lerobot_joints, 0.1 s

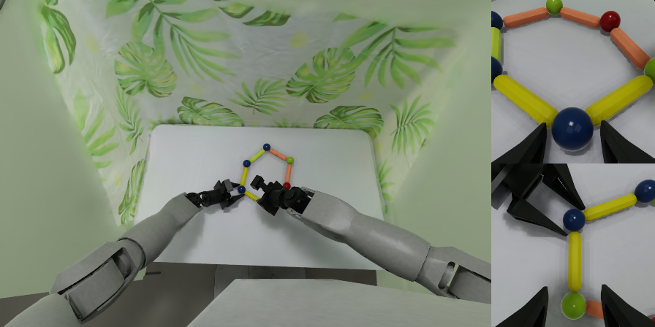R joints -14 -32 65 88 -26 -33 3, 399 12 99, 30 47 -83, 84 -54 -1, 45. L joints 14 29 -60 -50 24 -29 30, 446 99 19, 35 -83 -43, -92 -39 0, 46. Torso joints -50. Base. Head 0 66. Camera 159 63 984, 39 1 -92, 0 -100 -1
{"right_j1.pos": -13.8, "right_j2.pos": -32.3, "right_j3.pos": 65.0, "right_j4.pos": 87.9, "right_j5.pos": -25.6, "right_j6.pos": -32.9, "right_j7.pos": 3.0, "right_grip.pos": 50, "left_j1.pos": 14.5, "left_j2.pos": 28.9, "left_j3.pos": -59.7, "left_j4.pos": -49.6, "left_j5.pos": 24.2, "left_j6.pos": -28.9, "left_j7.pos": 30.1, "left_grip.pos": 51, "t1.pos": -49.6, "forward.pos": 0.0, "left.pos": 0.0, "turn_left.pos": 0.0, "pan.pos": 0.1, "tilt.pos": 66.0}

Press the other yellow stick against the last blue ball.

{"right_j1.pos": -13.6, "right_j2.pos": -33.1, "right_j3.pos": 64.8, "right_j4.pos": 89.2, "right_j5.pos": -25.8, "right_j6.pos": -33.4, "right_j7.pos": 2.8, "right_grip.pos": 52, "left_j1.pos": 14.5, "left_j2.pos": 28.9, "left_j3.pos": -59.7, "left_j4.pos": -49.6, "left_j5.pos": 24.2, "left_j6.pos": -28.9, "left_j7.pos": 30.1, "left_grip.pos": 52, "t1.pos": -49.6, "forward.pos": 0.0, "left.pos": 0.0, "turn_left.pos": 0.0, "pan.pos": 0.0, "tilt.pos": 66.2}
